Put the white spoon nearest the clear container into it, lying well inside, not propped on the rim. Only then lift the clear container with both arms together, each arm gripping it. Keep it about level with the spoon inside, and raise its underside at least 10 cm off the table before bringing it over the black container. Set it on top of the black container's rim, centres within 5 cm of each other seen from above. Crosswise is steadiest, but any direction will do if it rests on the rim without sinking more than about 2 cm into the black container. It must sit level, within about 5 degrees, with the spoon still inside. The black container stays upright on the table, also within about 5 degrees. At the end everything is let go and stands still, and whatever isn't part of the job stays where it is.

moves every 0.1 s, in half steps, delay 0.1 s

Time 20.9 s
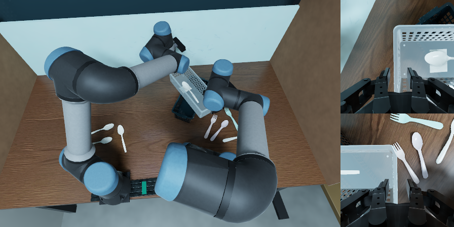C559 R549709382500600500551500414032 L503708451517598510551500414032

hold
R500486502 L502486500
R500476502 L502472500
R500442502 L502440500
R500412502 L502408502
R500400502 L502392502
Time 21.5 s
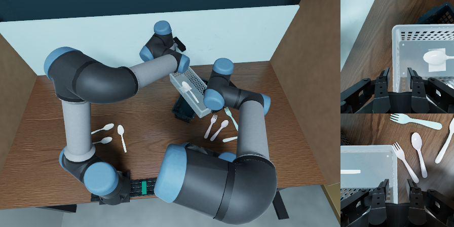C559 R549706382500600500551500414032 L503707450517598509551500414032

R500396502 L502388504
R500414500 L502404504
R500432500 L502420504
R500452500 L502440502
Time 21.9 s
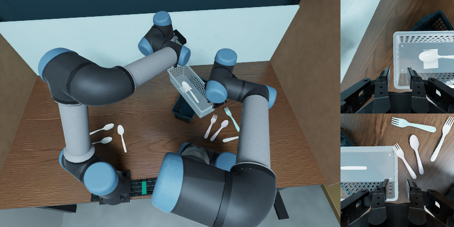C559 R549695382500600500551500414032 L503696450516598509551499414032

R500466502 L502456502
R500478502 L500468502
R500486502 L502476502
R500490502 L502480504
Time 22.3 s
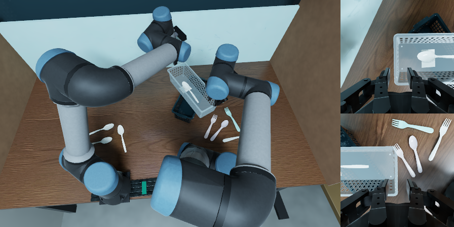C559 R549691382500600500551500414032 L503692450516598509551499414032

R500494502 L502482504
R500494502 L502482504
L502484502
L500488502
